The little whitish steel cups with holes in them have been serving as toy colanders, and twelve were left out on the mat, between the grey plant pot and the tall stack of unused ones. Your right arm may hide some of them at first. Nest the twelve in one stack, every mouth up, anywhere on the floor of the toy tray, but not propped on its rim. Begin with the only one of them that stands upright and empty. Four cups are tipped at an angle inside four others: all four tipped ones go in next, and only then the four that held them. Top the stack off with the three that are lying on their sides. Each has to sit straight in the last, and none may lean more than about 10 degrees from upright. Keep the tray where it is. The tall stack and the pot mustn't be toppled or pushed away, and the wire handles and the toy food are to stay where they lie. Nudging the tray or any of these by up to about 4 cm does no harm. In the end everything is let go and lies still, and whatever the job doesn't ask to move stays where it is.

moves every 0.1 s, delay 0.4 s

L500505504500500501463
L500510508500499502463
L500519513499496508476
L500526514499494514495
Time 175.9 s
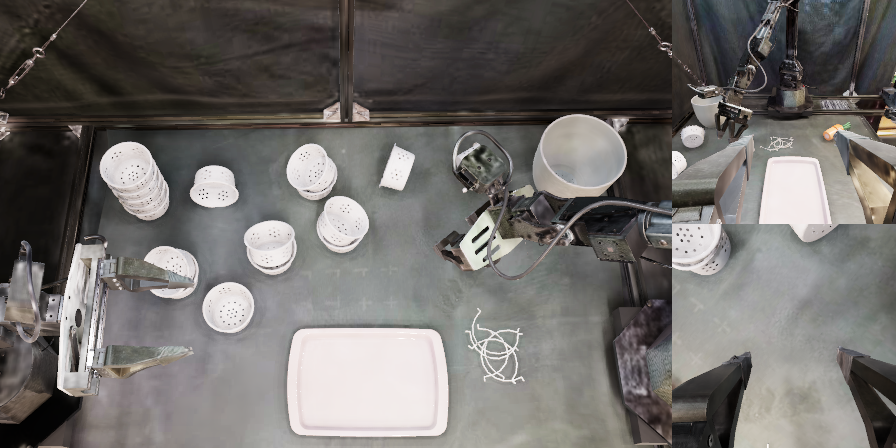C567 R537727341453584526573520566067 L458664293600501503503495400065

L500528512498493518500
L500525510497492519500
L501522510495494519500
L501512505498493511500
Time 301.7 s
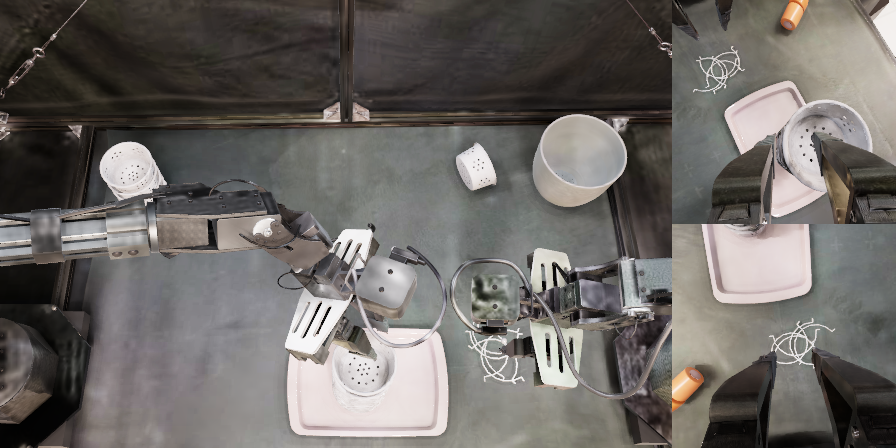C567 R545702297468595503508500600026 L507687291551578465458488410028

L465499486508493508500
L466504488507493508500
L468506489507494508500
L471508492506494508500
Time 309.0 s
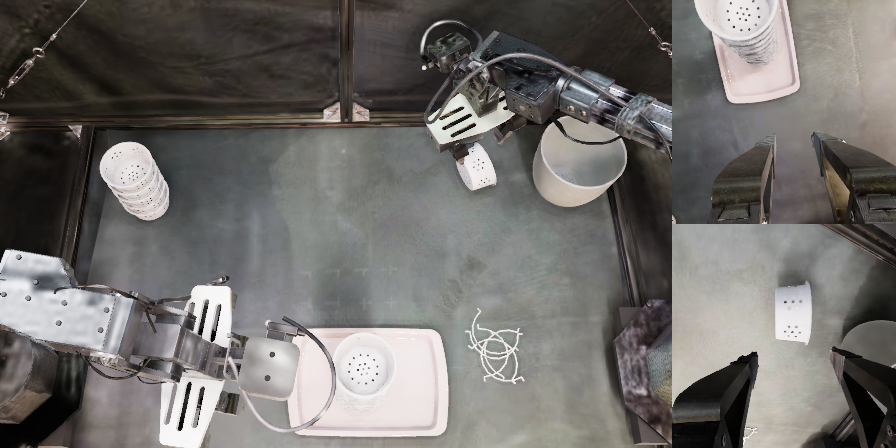C567 R546712368512599503590488542056 L471682278534594496486501401028

R501497500
R501497500
R501497500
R501497500
R501498499
R500498500
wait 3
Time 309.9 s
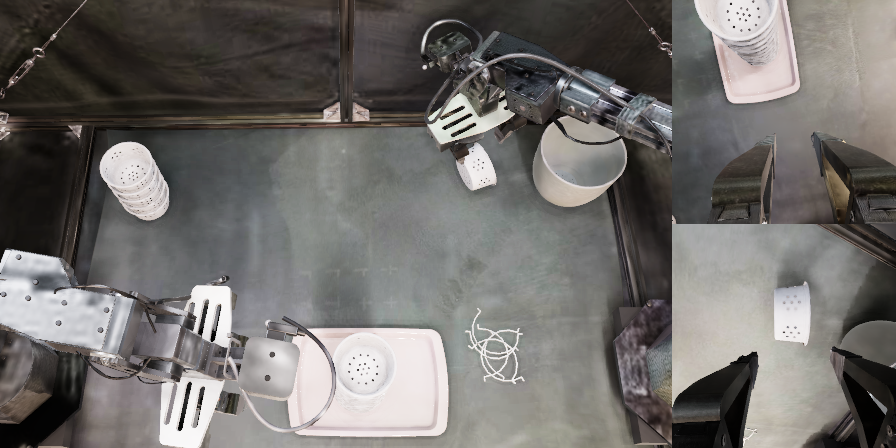C567 R547712368512599504590487542056 L471682278534594496486501401028

R499507502500501501500
R499514505
R500524506499502501500
R502532505
R503536503
R503535501
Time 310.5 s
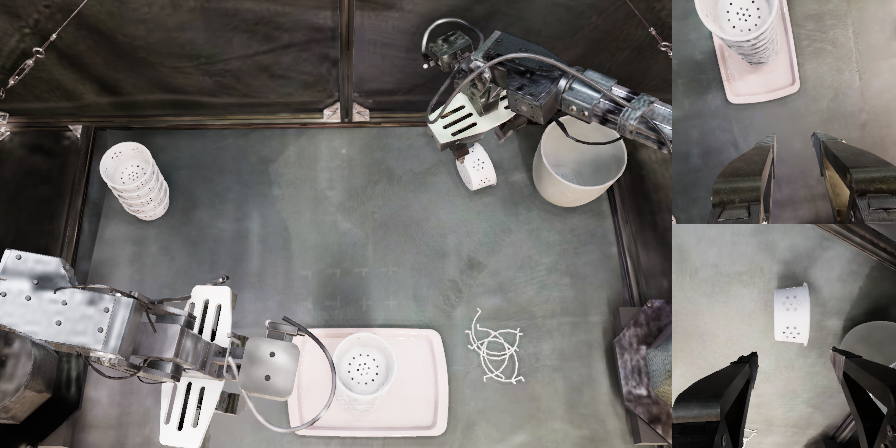C567 R546712369511599504590488541056 L471682278534594496486501401028

R503530500
R503524499
R502517499
R502512498
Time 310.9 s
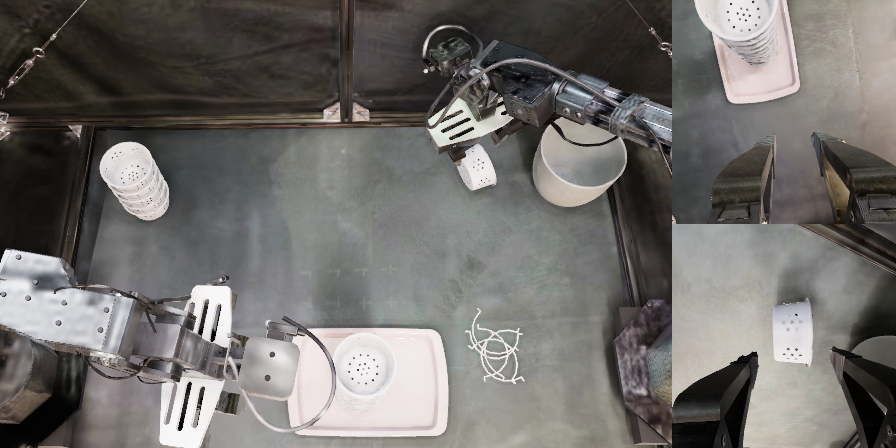C567 R547719371510599505591489540056 L471682278534594496486501401028

R502509498498501499492
R502509498498501499492
R502509498498500499460
R502509497499500499460
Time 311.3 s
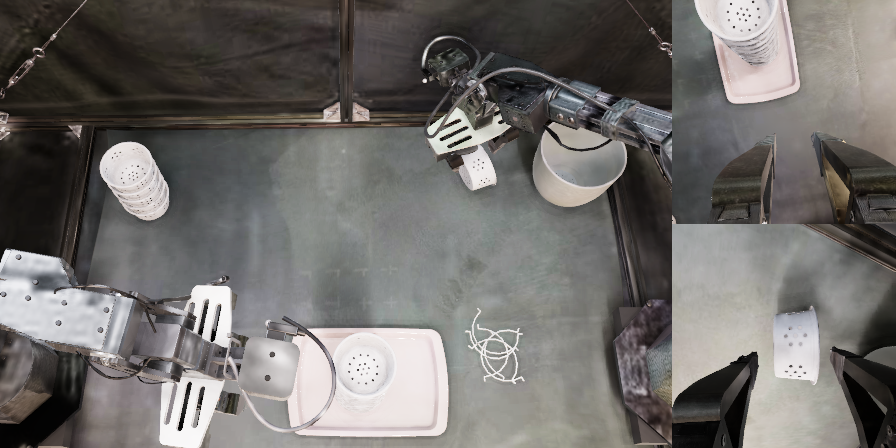C567 R547724371510599504591489540056 L471682278534594496486501401028

R502505498499500499463
R501505499499500499465
R501505498499500499465
R501505498499500499465
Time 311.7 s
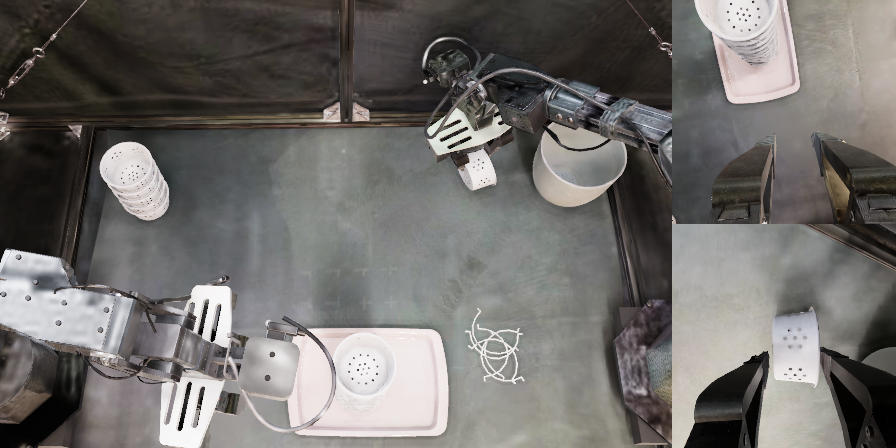C567 R547725371510599504591489539037 L471682278534594496486501401028

R501498498
R501492498
R497484494499501499490
R490475491500502500490
R479473485502506501490
R470473478502509502490
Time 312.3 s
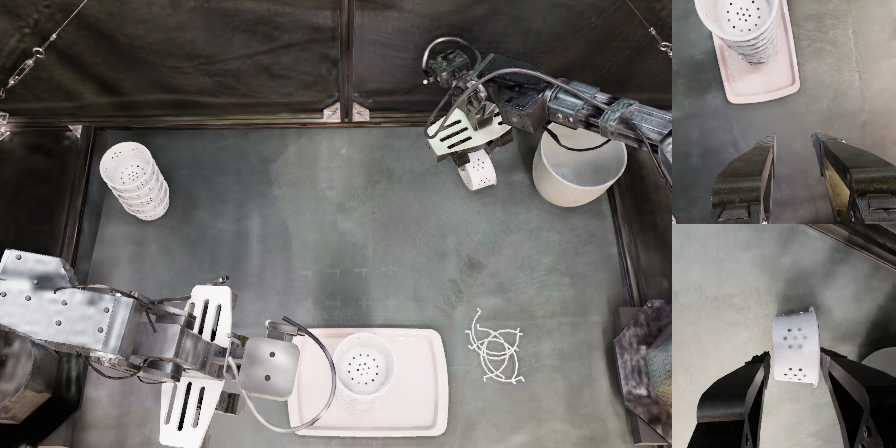C567 R548725371510599503591489539036 L471682278534594496486501401028

R466479474502509502490
R467482475502509502490
R468486477502509503490
R470489477502508502490
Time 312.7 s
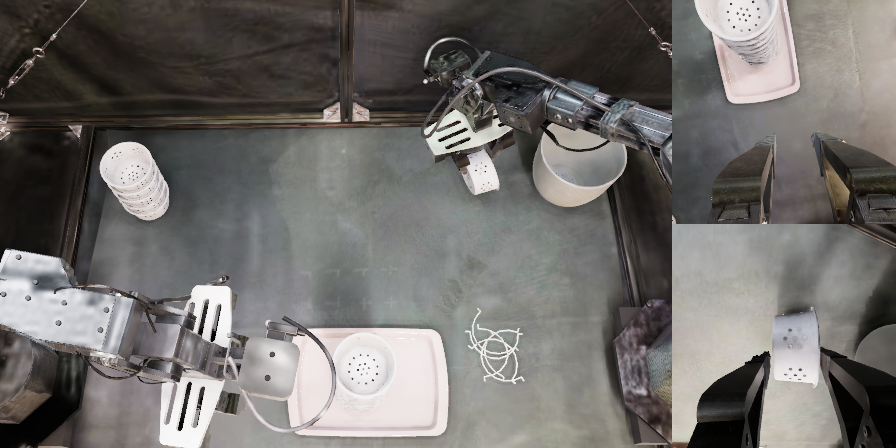C567 R546721367514599500593487533036 L471682278534594496486501401028

R472493478501508502490
R473495479501507501490
R475498480501507501490
R476499481501506501490
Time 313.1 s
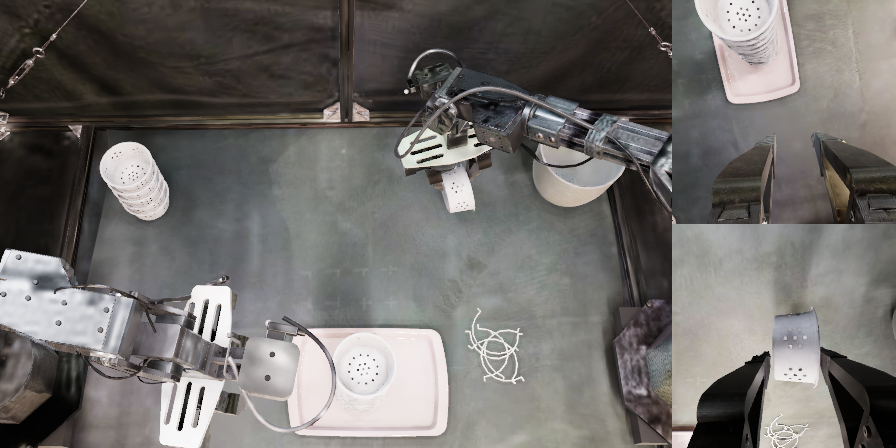C567 R537718357513599500597487520036 L471682278534594496486501401028

R478501482501506501490
R479503483500506501490
R481506486500504501490
R483508487501503501490
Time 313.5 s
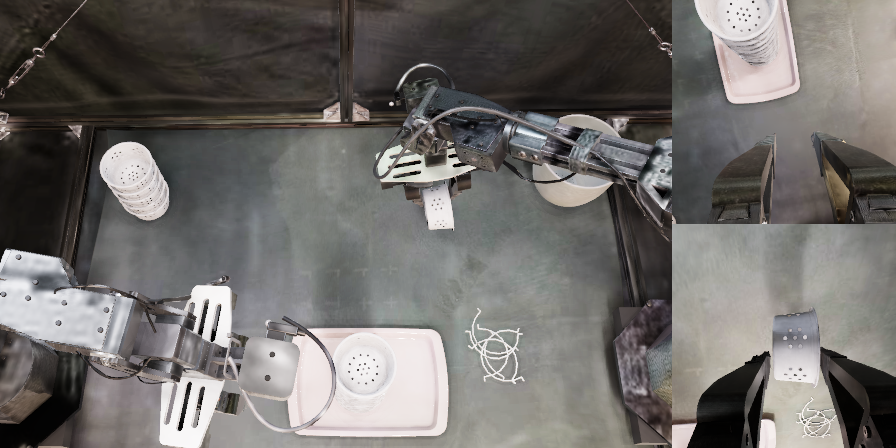C567 R530718350513599499599487510036 L471682278534594496486501401028

R486510492
R489511494
R493511498
R496512498
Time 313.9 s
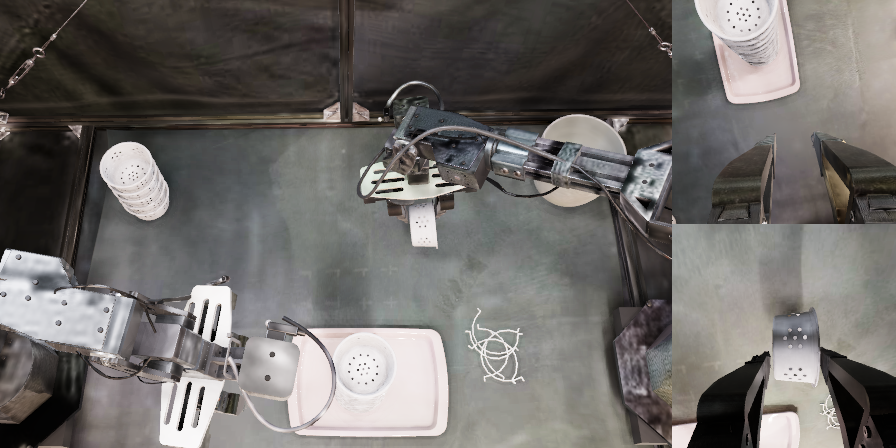C567 R525720345514599498599486502036 L471682278534594496486501401028

R498508497
R498503497
R499502497
R499502497
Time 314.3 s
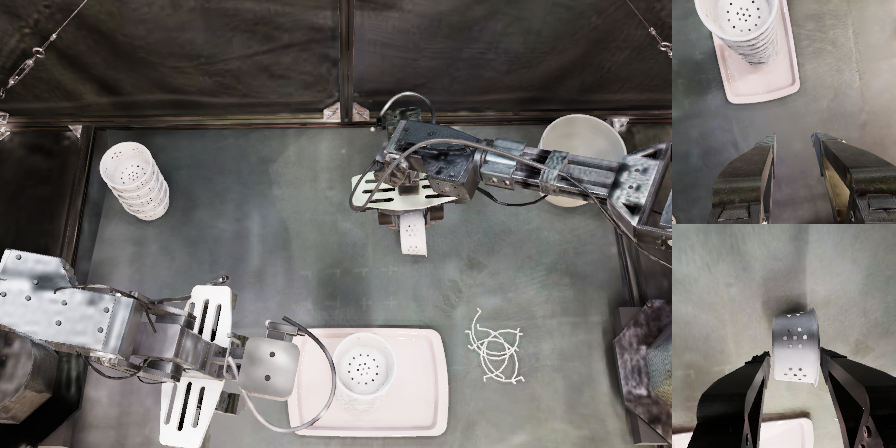C567 R522724343512599499599488500036 L471682278534594496486501401028

R499503497
R499504497
R499504497500499500517
R498503497500499500517
R498503497500499500515
R498501497
R499501497
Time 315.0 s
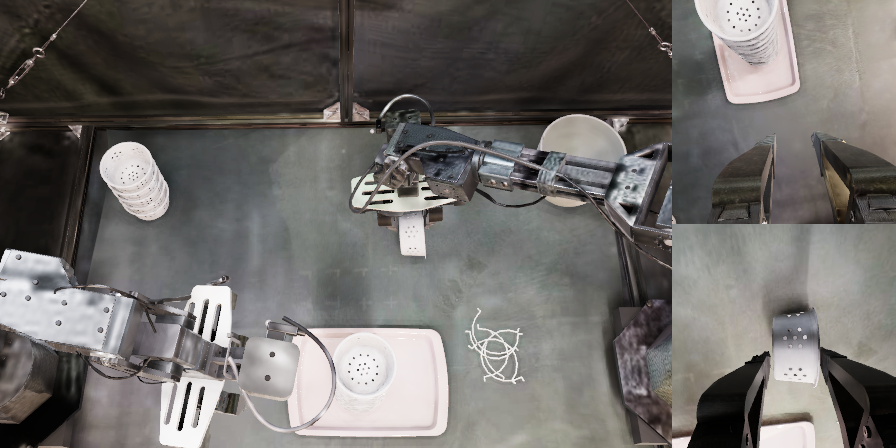C567 R522725344512599499599488500036 L471682278534594496486501401028

R499500497
R499500498
R498491499
R499483500
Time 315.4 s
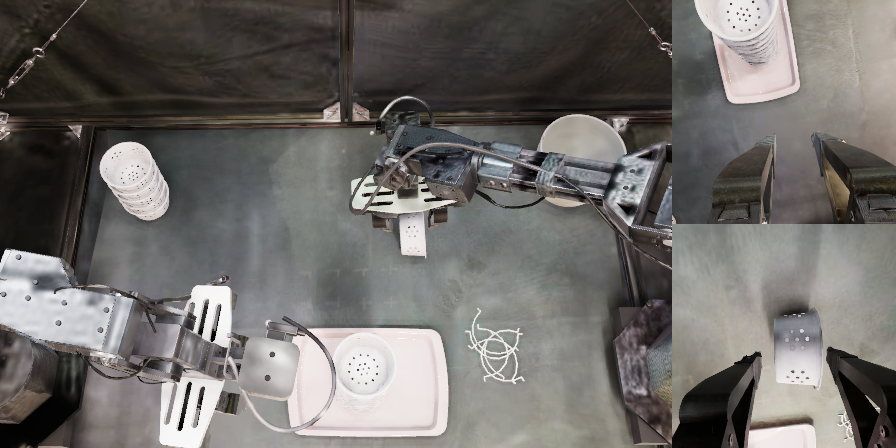C567 R522726343512599499599488501050 L471682278534594496486501401028

R498472501500499501500
R496463502501497504500
R498467502503491509500
R500475501504486513500
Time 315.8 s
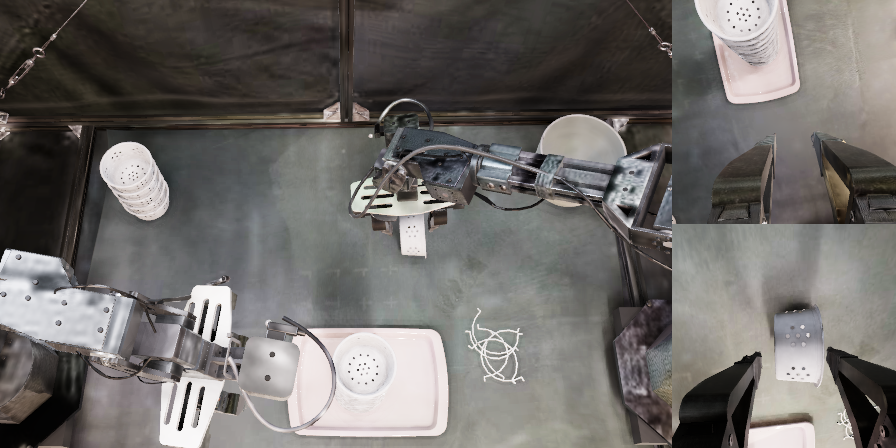C567 R522726342513599499599487501050 L471682278534594496486501401028

R504486500505484515478
R507491500504483515478
R507494501504484515485
R508495503504484515500
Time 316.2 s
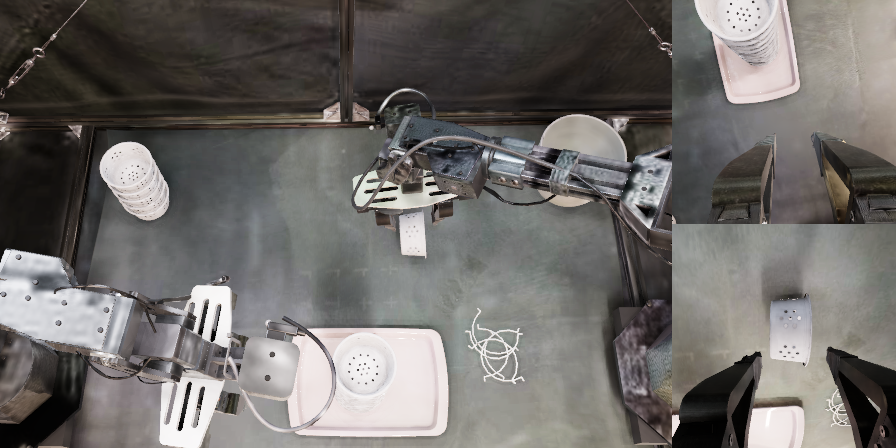C567 R523719342510600500599491508050 L471682278534594496486501401028

R508497502504484515500
R508497501504484515500
R507498501504485515500
R507498501504485515500
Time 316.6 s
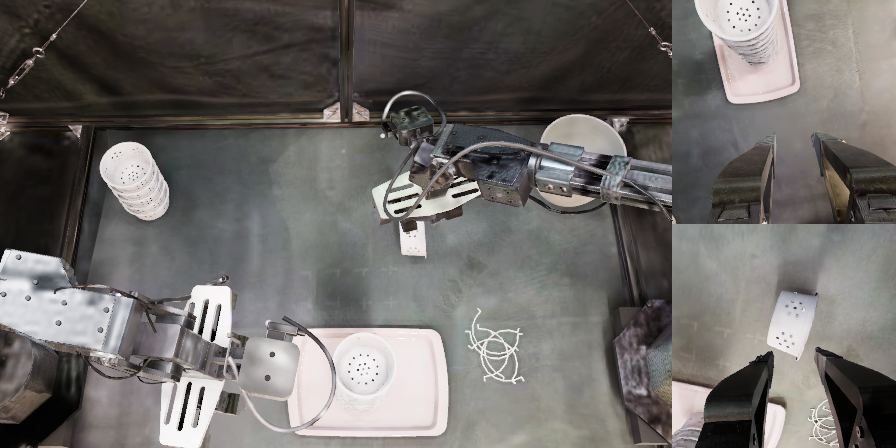C567 R524718340492600503595506530030 L471682278534594496486501401028

R507499501504485515500
R507499501504485514500
R507500501503485514500
R507500501503485514500
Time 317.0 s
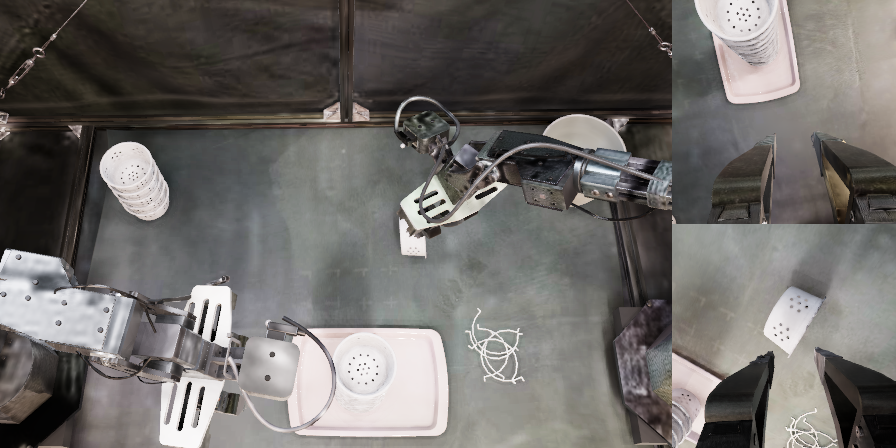C567 R527718340475597503584520551030 L471682278534594496486501401028

R507500501503486515500
R506500500502487515500
R506501500502487515500
R506502501502487514500
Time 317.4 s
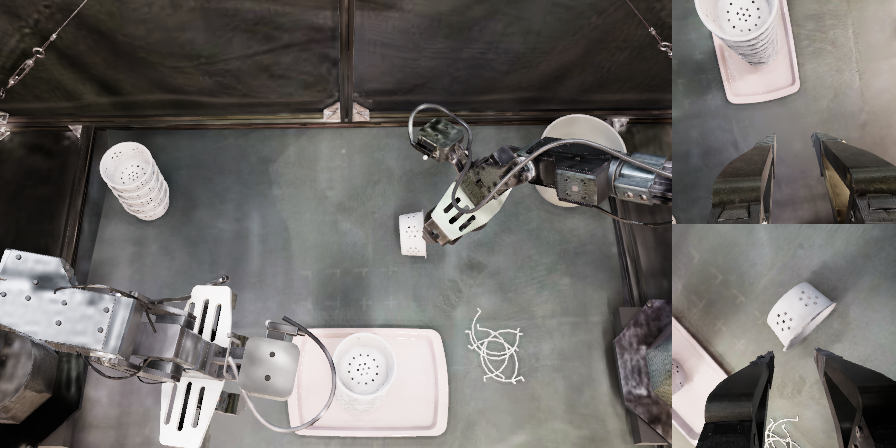C567 R529719339459591499565530570030 L471682278534594496486501401028

R506503499501487514500
R505504498501487513500
R504504499499492509500
R502506499499494507500
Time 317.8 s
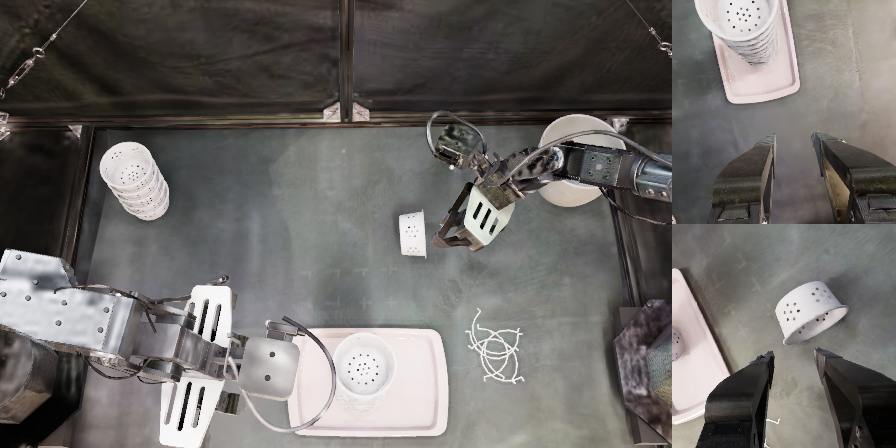C567 R531719338444583492542537583030 L471682278534594496486501401028

R500507498499494506500
R501509497499494505500
R501506499499497503500
R501504500
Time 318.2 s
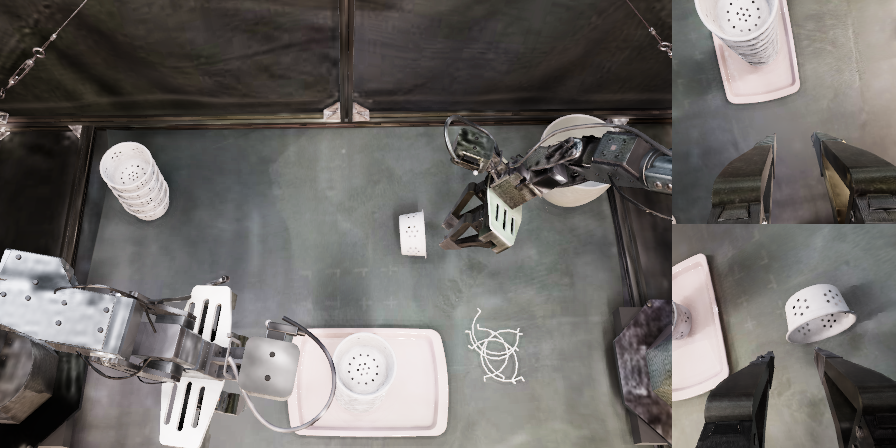C567 R532720337435574484523539589030 L471682278534594496486501401028

R501502501
R501502500
R501502500
R501503500
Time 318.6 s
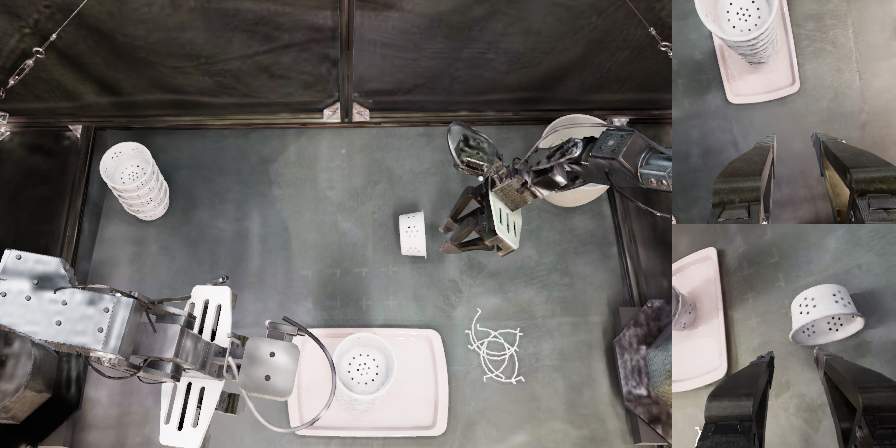C567 R532721336433571480515539591030 L471682278534594496486501401028

R501501501
hold
hold
hold
hold
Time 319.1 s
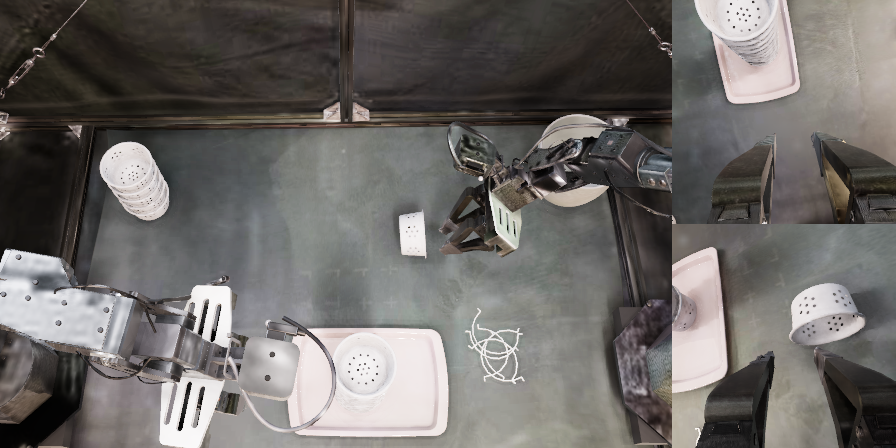C567 R532722336432571480515540590030 L471682278534594496486501401028

hold
R495507499
R489513498
R482516497500501500500
R475515495
R475510497
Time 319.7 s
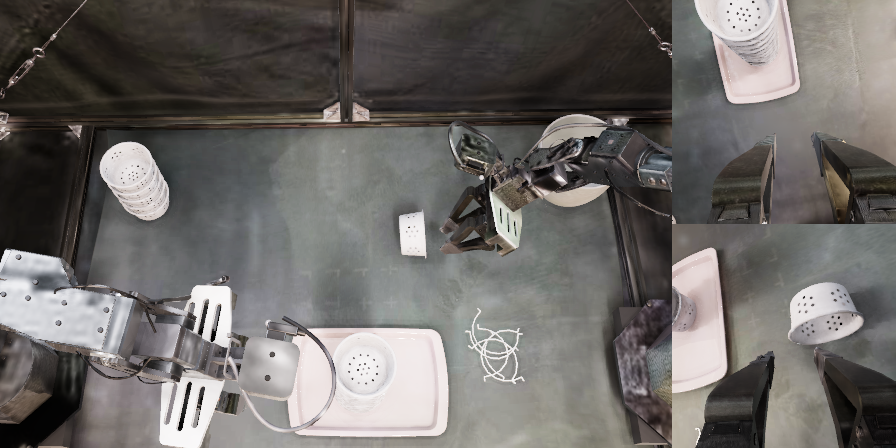C567 R532722336432571480515540590030 L471682278534594496486501401028

R477506500
R485502501
R491499502
R494496502502500501492
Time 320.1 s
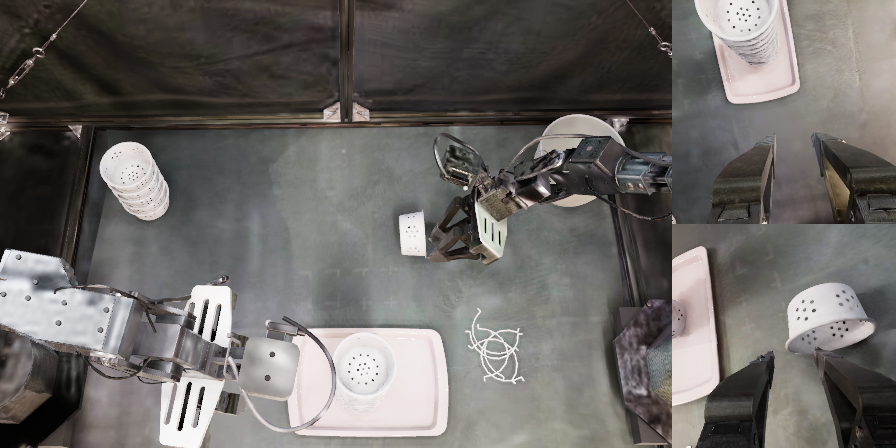C567 R527728335433571480517541589030 L471682278534594496486501401028

R495497502501500501492
R494496502501499501473
R495496501501499501476
R496497500501499501489
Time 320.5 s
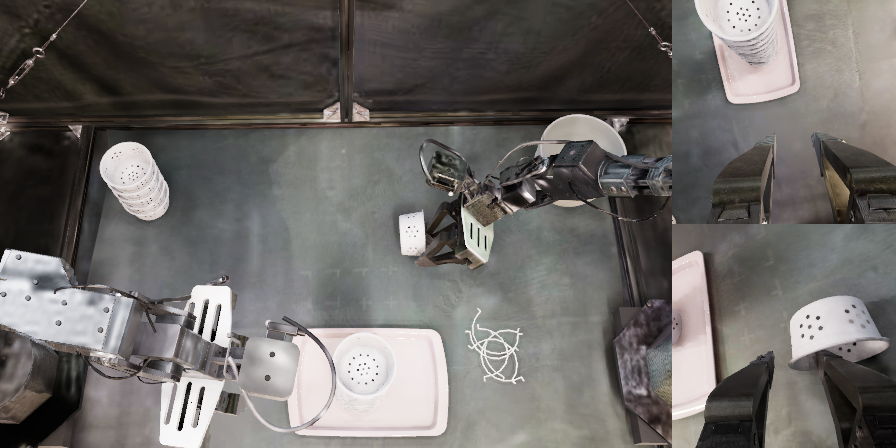C567 R524730335433571480517541589028 L471682278534594496486501401028

R498499500
hold
hold
R497491501
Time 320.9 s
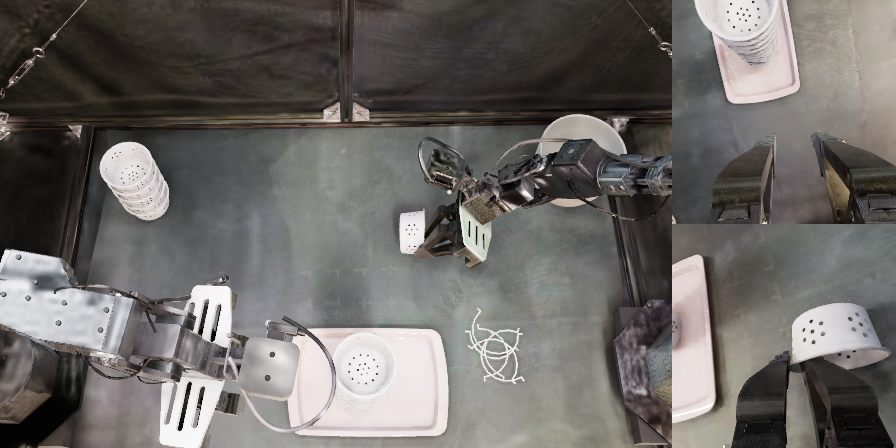C567 R523730335432571480517541590004 L471682278534594496486501401028

R496483503
R495473499500500499497
R496465496500500499497
R494461488497503494497
R494460483493505490497
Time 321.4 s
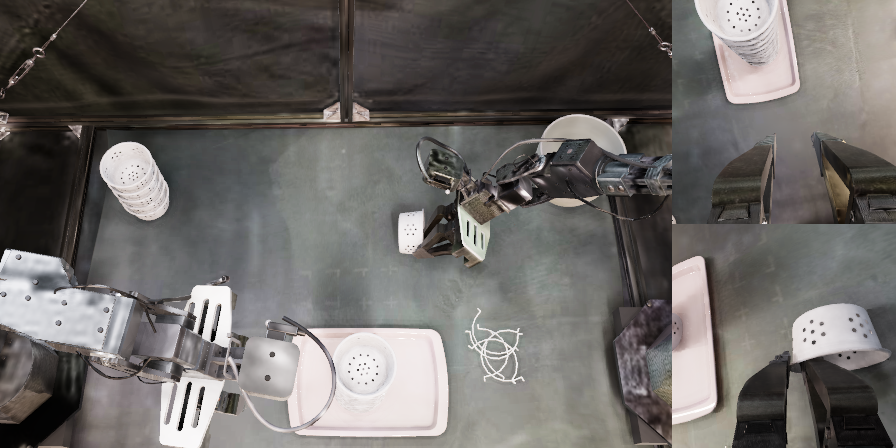C567 R523729335432571480517541590004 L471682278534594496486501401028

R493464481492506487497
R494469482491506486497
R495472484491507485497
R495472484491507485497
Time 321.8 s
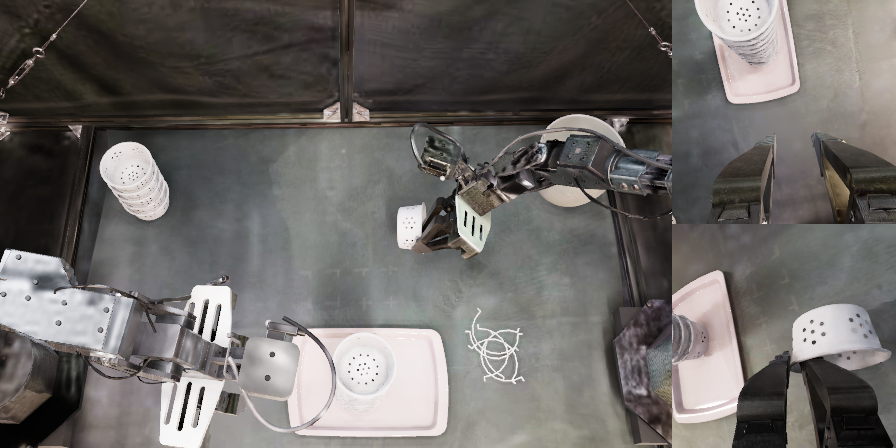C567 R521719333436574479524545586004 L471682278534594496486501401028

R495473484491507485497
R494472484491507485497
R494473483490507485497
R493475483490507485497
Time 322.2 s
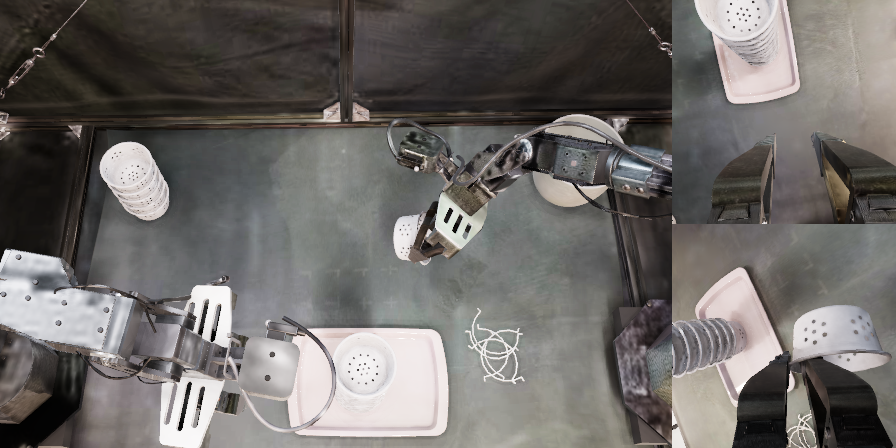C567 R519709325449582473541551576004 L471682278534594496486501401028

R493478483489508485497
R493478482489508485497
R493478481489508484497
R492478481489508484497
